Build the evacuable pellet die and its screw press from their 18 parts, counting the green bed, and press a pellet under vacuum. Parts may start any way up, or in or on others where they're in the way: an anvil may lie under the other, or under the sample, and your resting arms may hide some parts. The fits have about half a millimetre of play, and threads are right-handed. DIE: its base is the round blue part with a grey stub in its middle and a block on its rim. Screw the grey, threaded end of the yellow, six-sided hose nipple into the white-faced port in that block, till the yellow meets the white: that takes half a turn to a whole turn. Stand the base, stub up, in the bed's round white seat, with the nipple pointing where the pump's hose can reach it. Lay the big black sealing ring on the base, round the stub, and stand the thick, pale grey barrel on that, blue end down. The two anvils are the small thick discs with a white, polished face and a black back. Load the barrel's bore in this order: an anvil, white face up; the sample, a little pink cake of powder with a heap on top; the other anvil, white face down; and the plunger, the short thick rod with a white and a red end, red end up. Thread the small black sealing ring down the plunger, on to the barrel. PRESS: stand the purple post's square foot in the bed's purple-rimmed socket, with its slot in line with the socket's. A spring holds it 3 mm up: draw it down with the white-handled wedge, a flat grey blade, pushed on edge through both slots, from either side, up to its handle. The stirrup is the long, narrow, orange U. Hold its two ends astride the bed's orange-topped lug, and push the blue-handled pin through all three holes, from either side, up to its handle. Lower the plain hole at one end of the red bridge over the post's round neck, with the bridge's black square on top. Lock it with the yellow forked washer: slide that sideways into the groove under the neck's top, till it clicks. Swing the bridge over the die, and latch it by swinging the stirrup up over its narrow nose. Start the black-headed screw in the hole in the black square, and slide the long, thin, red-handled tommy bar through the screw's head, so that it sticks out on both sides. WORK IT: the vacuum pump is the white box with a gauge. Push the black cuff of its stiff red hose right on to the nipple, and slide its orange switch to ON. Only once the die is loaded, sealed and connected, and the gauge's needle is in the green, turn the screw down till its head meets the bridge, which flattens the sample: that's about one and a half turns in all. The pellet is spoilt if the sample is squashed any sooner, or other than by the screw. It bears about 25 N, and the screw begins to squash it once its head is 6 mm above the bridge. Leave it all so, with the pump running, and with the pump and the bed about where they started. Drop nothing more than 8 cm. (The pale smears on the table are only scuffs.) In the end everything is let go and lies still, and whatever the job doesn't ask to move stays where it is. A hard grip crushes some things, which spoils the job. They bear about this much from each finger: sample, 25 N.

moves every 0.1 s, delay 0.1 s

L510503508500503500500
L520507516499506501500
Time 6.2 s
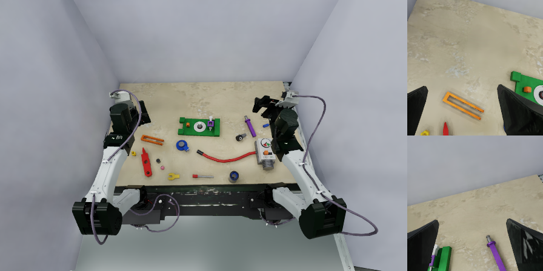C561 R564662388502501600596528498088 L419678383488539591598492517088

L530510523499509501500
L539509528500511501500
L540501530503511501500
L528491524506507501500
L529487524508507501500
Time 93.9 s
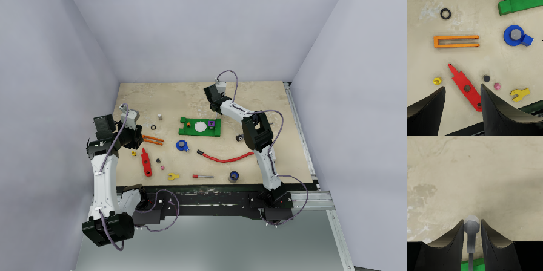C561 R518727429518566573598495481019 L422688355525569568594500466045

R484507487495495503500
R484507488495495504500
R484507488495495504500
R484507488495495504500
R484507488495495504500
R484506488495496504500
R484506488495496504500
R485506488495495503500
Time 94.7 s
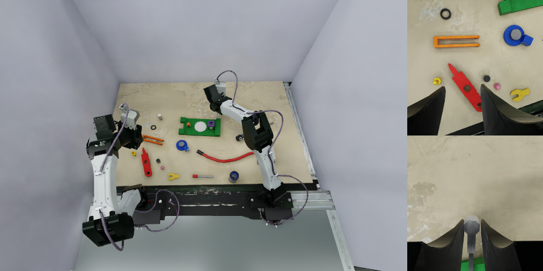C561 R518727429517566573598495481019 L422688355525569568594500466045

R484506489496496504500
R484506489496496504500
R484506489496496504500
R484493491498495505490
R484480494501495505490
R484465492500491504490
R483451489499487503490
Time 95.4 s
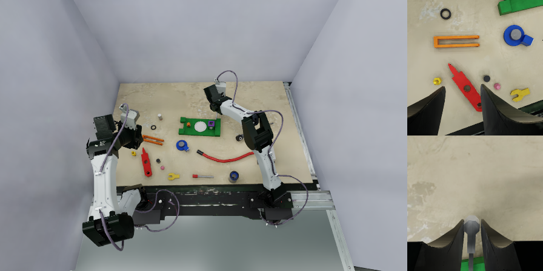C561 R518727429518566573598495481019 L422688355525569568594500466045

R482444482496481501490
R482441476493476499490
R483448470490472498490
R484460466488469497490
R486477461486468496490
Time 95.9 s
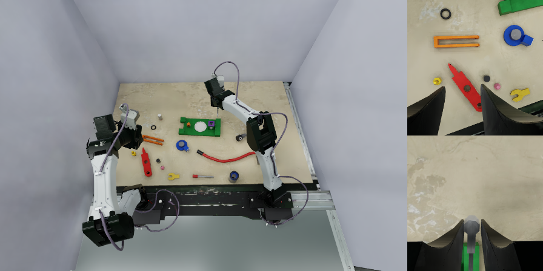C561 R516713426506570571599489502019 L422688355525569568594500466045

R487488459486467495490
R487492459486467496490
R489494457486467496490
R489496456486466497490
R490496455487466498490
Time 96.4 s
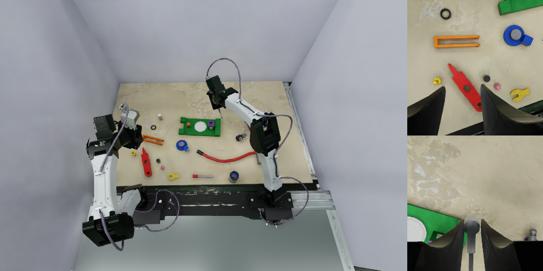C561 R514713417492579561592482535019 L422688355525569568594500466045

R490495454488465499490
R490494454488465500490
R490492453489465501490
R489492453490465502490
R490493452490465503490
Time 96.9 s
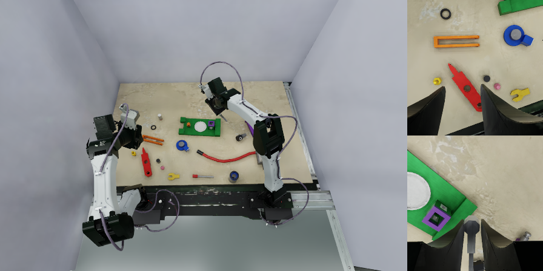C561 R513713407478585547573482566019 L422688355525569568594500466045

R490492452490465505490
R490491451490465506490
R490491450491465507490
R489489449491465508490
R488489448492465509490
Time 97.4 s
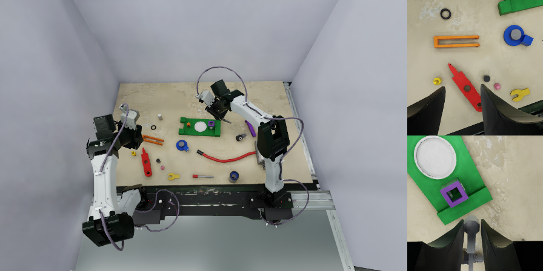C561 R512713397464588531545487588019 L422688355525569568594500466045

R488487447492465511490
R488488445492465512490
R488489445492465513490
R487490444493466515490
R486504444493466516490
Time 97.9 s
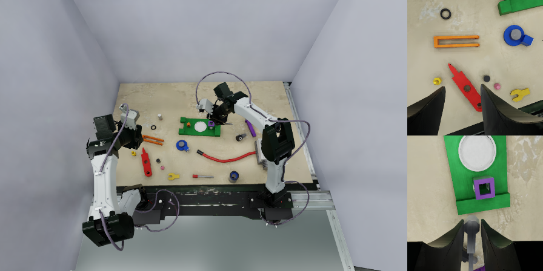C561 R510712387451586514512491599019 L422688355525569568594500466045

R486516444494467517490
R486513455494475515490
R485516462495479516490
R484514468497482517490
R485514469497484516490
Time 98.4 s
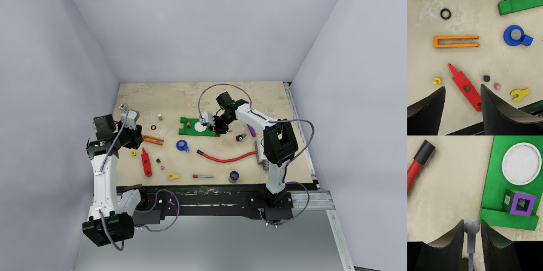C561 R509722376443582497486494599019 L422688355525569568594500466045

R488515469495486514490
R487510475496489513490
R487508476495491512490
R490510476493493510490
R490510477491494509490
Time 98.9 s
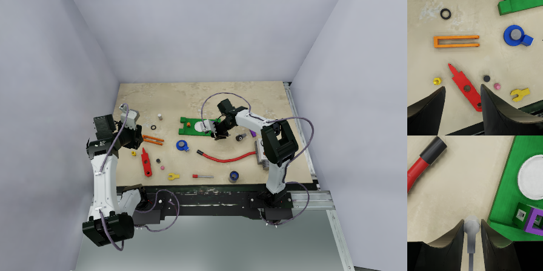C561 R508728373440580494477490597019 L422688355525569568594500466045

R491510477490494508490
R492513475489495507490
R493512475489495506490
R493509474489496506490
R493509474489496506490
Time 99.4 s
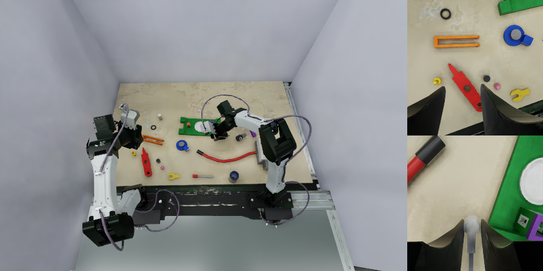C561 R508731374439579493475489596019 L422688355525569568594500466045

R494509474489496506490
R494509474489496506490
R494509473488496506490
R494507473488496506490
R494505473488496506490
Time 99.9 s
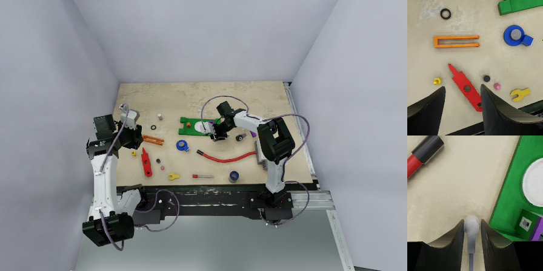C561 R508733374440579492474490596019 L422688355525569568594500466045

R494503473489497506490
R494502474489497506490
R494501474489497506490
R494501473489497506490
R494501473489497506490
R494501473489497506490
R494501473489497506490
R494501473489497506490
R494500476490497506490
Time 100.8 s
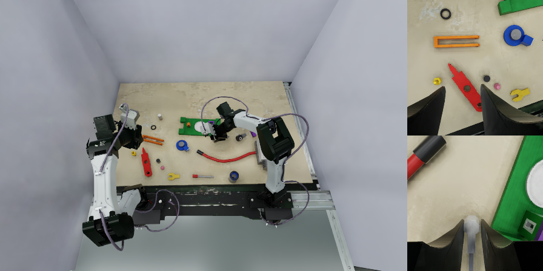C561 R508735372439579490473492596019 L422688355525569568594500466045

R494497482492498506490
R495495487494499505490
R495496490495499504490
R496495491495499504490
R496495492496499504490
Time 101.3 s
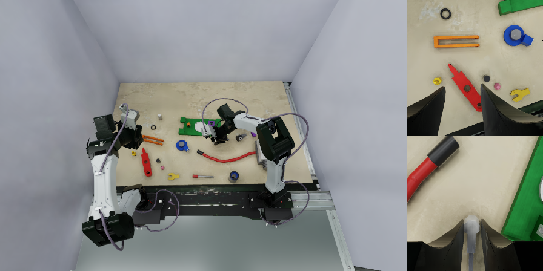C561 R508735370438577487473495596019 L422688355525569568594500466045

R496495492496499504490
R496495492496499503490
R496495492496499503490
R496495492496499503490
R496495492496499503490
R496495492496499503490
R496496494497499503490
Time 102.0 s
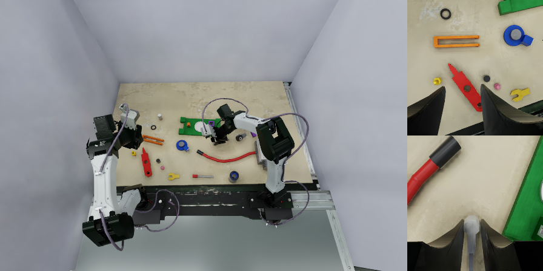C561 R507735369437576485472496596019 L422688355525569568594500466045

R497496496498500502490
R498497498
R499497499
R499498499
R499498499
R499498500
R499498499
R499498499
R499498499
R499498499
R499498500
R499498500
R500500500
R500503500
R501504500499500500490
R501506500
R501506500
R501507500499500499490
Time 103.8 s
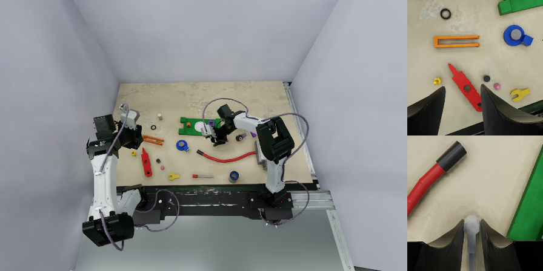C561 R507735368436575483472498596019 L422688355525569568594500466045

R500507500
R501507500
R501507500
R501507500
R501507500
R501507500
R501507500
R501506500
R501505501
R501505501
R501505501
R501505501
R501505501
R501505501
R500504500
R500502501
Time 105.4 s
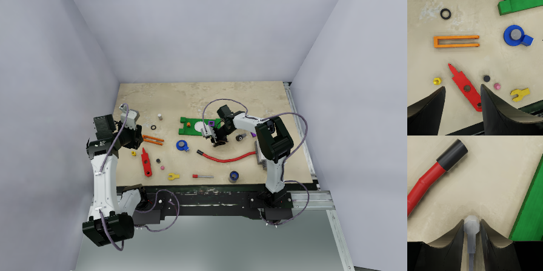C561 R507736367437575482472500596019 L422688355525569568594500466045

hold
hold
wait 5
R500500501500500500526
R500500500500500500526
R500500500500500500522
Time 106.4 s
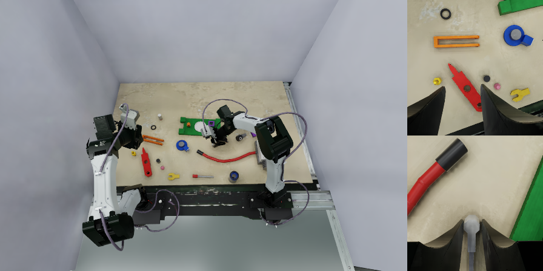C561 R507736367437575482472499596043 L422688355525569568594500466045

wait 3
R500488500501501501500
R500476500502502502500
R494468501500507498500
R488461503498511494500
R482465505496516489500
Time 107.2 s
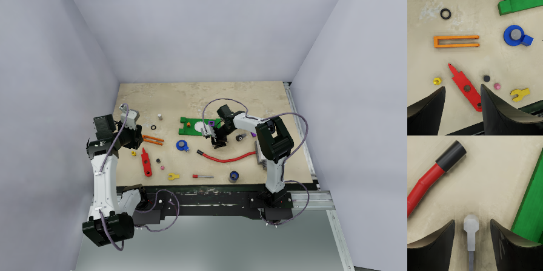C561 R507734367437576483476502597044 L422688355525569568594500466045

R476472507496519485500
R476481504494522483500
R479490502492524481500
R481497501492527480500
R481499499493528480500
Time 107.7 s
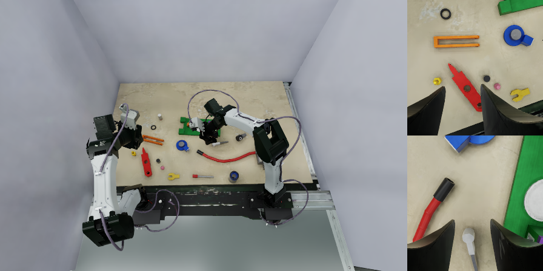C561 R495726369446584490496509600044 L422688355525569568594500466045

R480496497495529481500
R477492498497530482500
R475491498499531484500
R475491498501532485500
R475492495502532486500
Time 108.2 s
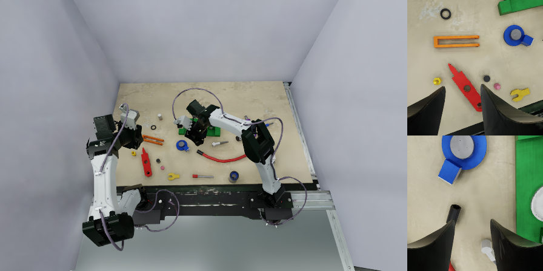C561 R483725367460592500527512595044 L422688355525569568594500466045

R475491494504533487500
R476490494505531490500
R478490494506530491500
R488492498505523493500
R492498501506520495500
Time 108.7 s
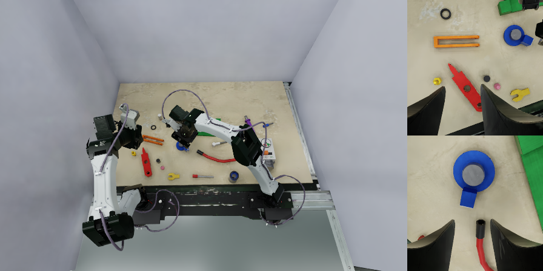C561 R471723363471595511555507583044 L422688355525569568594500466045

R495504502505517495500
R497503504505513496500
R496507503505509497500
R497506504505505497500
R498503505506504498500
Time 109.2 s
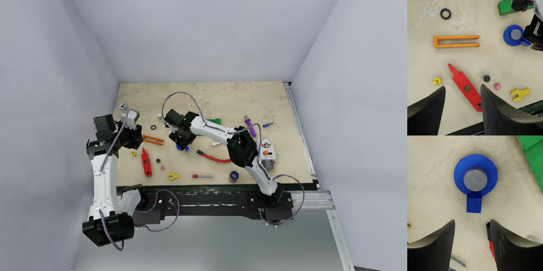C561 R471726362476596514565505576044 L422688355525569568594500466045

R498505506505503498500
R498508506505503499500
R498508505505502498500
R499509504505502498500
R499508505505502498500
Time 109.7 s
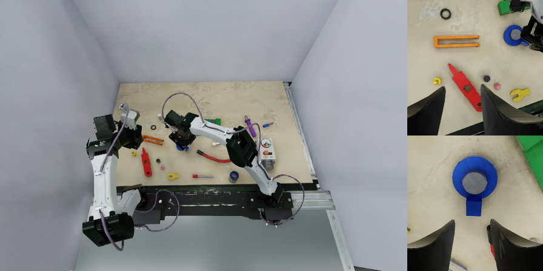C561 R470728362477596515566504575044 L422688355525569568594500466045

R499507504505502498500
R499506504505502498500
R499505504505502498500
R499504504504501498500
R499503504504501498500
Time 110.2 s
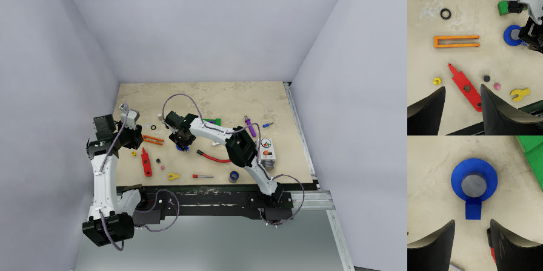C561 R470729362477596515566504575044 L422688355525569568594500466045

R499503504504501498500
R499501504505501498500
R499500504505501499500
R499500504505501499500
R499500504505501499500
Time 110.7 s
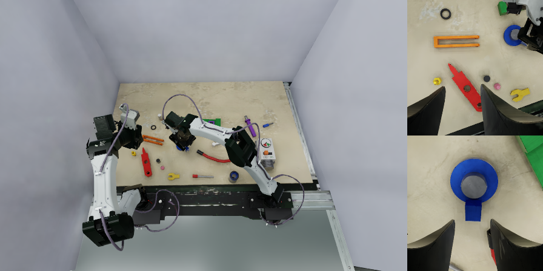C561 R470730362477596515566504575044 L422688355525569568594500466045

R499499504505501498500
R499498504505501499500
R499498504505501498500
R499498504505501498500
R499498504505501498500
R499503504504501498500
R498508504503501498500
R498508504502501498500
R498510504
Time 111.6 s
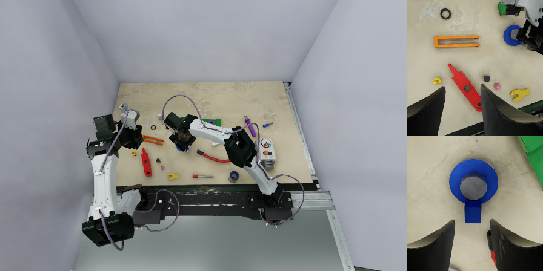C561 R471732362479597515566503575044 L422688355525569568594500466045

R497508504
R496503505502501500500
R496503505
R497506504
R496505504
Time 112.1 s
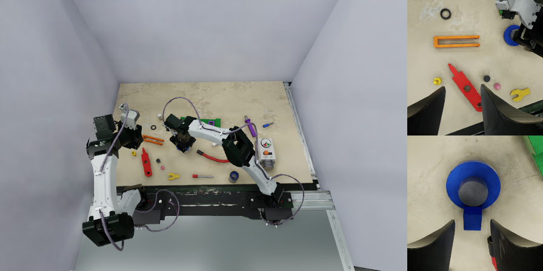C561 R471736362480597514566503575044 L422688355525569568594500466045

R496503505502501501500
R496502505
R497503504
R497502504
R497501504
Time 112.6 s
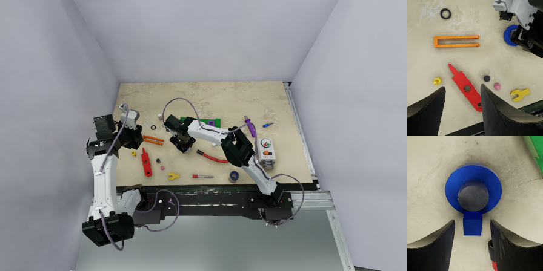C561 R470737362480597514566503575044 L422688355525569568594500466045

R498501503
R498501503
R498500503
R498500503
R498500503
R498500503
R498500503
R499500503
R499500503
R499500503
R499500503
R499500503
R499500502
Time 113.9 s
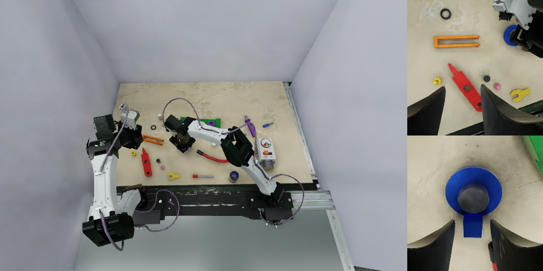C561 R470737363479597515566503575044 L422688355525569568594500466045

R499500502
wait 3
R500499502
R500499502
R500499501500500500465
R500499501500500500465
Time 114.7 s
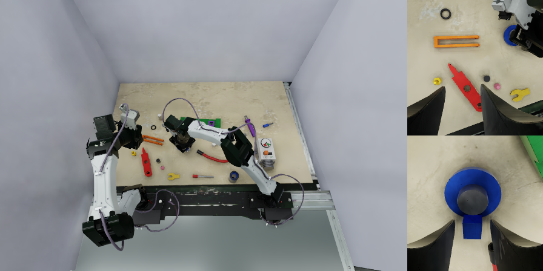C561 R470737363480597515567502574034 L422688355525569568594500466045

R500499501500500500475
R499499501500500500487
R499499501500500500487
R499499501500500500487
hold
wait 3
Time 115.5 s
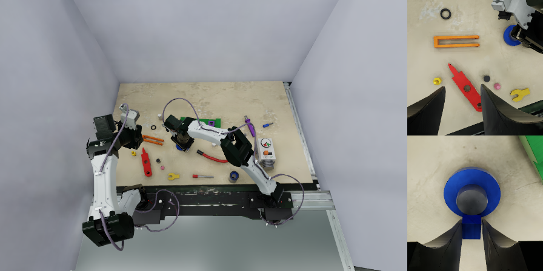C561 R470737363480597515567502574023 L422688355525569568594500466045

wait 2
R500486500501500502490 L494508503496501504500
R500472500502500503490 L488517505491502508500
R502465500499506505490 L481528507486504513500
R504457499496511507490 L476533507483506517500
R506456499492517509490 L474531505483509519500
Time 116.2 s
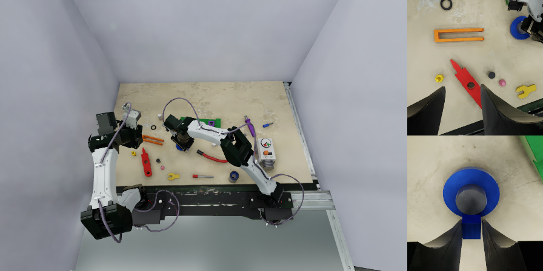C561 R470737362482597514569502572022 L419696357521579557593501464045

R506456499490521511490 L474529504483512520500
R506455501489525512490 L475527502483514520500
R504454501488526512490 L475527500482515520500
R503454499488526512490 L476526497481516519500
R502455496487525512490 L476525496481516518500
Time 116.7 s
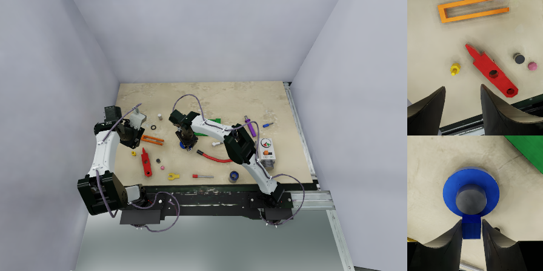C561 R474734363481598506586514549022 L410709359511593535586508450045

R501453496487525512490 L478523495482516516500
R501452497487525512490 L480521494482516515500
R501452497486526511490 L484520494485514512500
R502453497486526510490 L487519494487512510500
R502452497485526510490 L491517495491509507500
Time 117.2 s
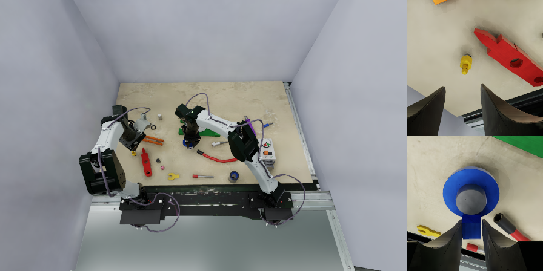C561 R477730363477597497596523517022 L404719357502599514576508436045

R501451498486525510490 L495517496493506505500
R500448499486525510490 L498516497495505503500
R500447499486525510490 L499516495495504502500
R500447499485525510490 L500514493496503502500
R501447498485526510490 L500512493496503502500
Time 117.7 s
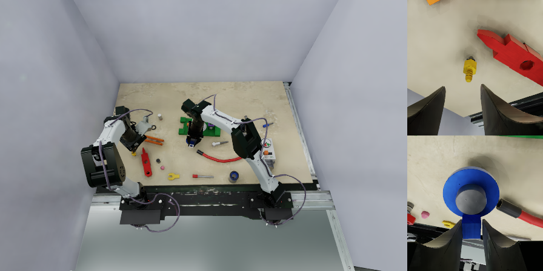C561 R478726365473596488595525482022 L403724358500599511573508433045

R502447498484526509490 L500511493496502502500
R502447498484525509490 L500510494496502502500
R503447498484525508490 L500508493496502502500
R503448498483525508490 L501507492495502501500
R503447499483525508490 L501505492495502501500
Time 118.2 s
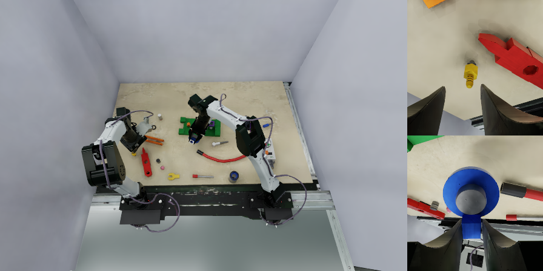C561 R480721367467593481584519450022 L403726359499599512573508433045

R503445499483525508490 L501505492495502501500
R503445499484524508490 L501504492496502501500
R502446498485521508490 L501504492496502501500
R501450496488516509490 L501504492496502501500
R501452495490513509490 L501504492496502501500
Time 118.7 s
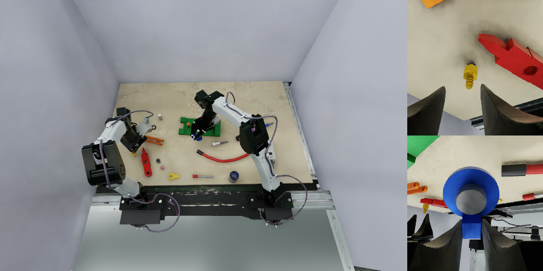C561 R482715370461589476567509426022 L403726359500599511573508433045

R501453495490512508490 L501504492496502501500
R501456493492509508490 L501504492496502501500
R501457493493508508490 L501503492496502501500
R501458493493508508490 L501503493496502501500
R501458493494507508490 L501502494497501501500
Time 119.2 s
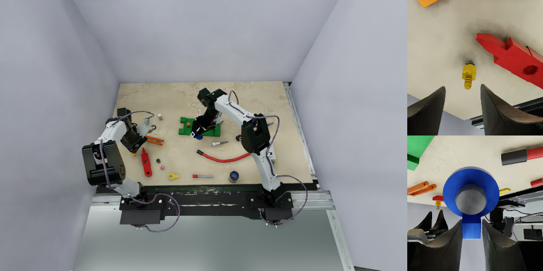C561 R483713371458587473558503419022 L403727358499599510572508431045

R502458493494507508490 L500501495
R502458493495506508490 L500501495
R501459492496505508490 L500500496
R501459492497504508490 L500501496
R501460491497503508490 L500501496
